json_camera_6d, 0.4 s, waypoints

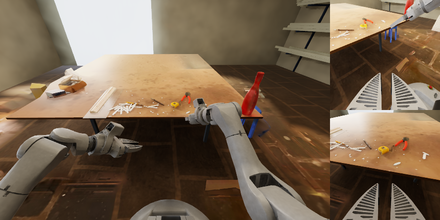R 159 56 867, -17 13 98, 98 -12 18, 32. L -140 183 682, 55 24 80, 71 38 -60, 25. Base. Camera 598, 0 -84 -55
{"right": {"position": [0.159, 0.056, 0.867], "rotation": [-0.140, -0.985, 0.106, 0.976, -0.119, 0.183], "gripper": 0.032}, "left": {"position": [-0.140, 0.183, 0.682], "rotation": [0.450, -0.892, -0.040, 0.707, 0.383, -0.595], "gripper": 0.025}, "base": [0.000, 0.000, 0.000]}

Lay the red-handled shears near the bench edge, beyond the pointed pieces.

{"right": {"position": [0.159, 0.057, 0.868], "rotation": [-0.139, -0.985, 0.104, 0.977, -0.119, 0.178], "gripper": 0.033}, "left": {"position": [-0.141, 0.183, 0.682], "rotation": [0.449, -0.892, -0.038, 0.710, 0.383, -0.591], "gripper": 0.025}, "base": [0.020, 0.001, -0.007]}
